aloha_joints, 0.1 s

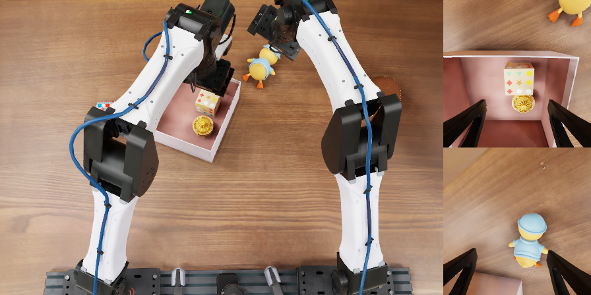R joints 15 138 129 -57 -1 45, 549 -106 120, 39 12 -91, -44 -84 -30, 77. L joints -26 132 124 -75 -1 -3, 429 47 119, 9 -4 -99, -38 -93 0, 70. Camera 29 25 884, 31 -1 -95, -1 -100 1
[-0.445, 2.309, 2.157, -1.313, -0.012, -0.055, 0.73, 0.264, 2.401, 2.249, -0.992, -0.011, 0.779, 0.81]

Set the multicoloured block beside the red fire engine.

[-0.448, 2.346, 2.134, -1.282, -0.008, -0.067, 0.71, 0.267, 2.387, 2.243, -0.989, -0.007, 0.783, 0.82]
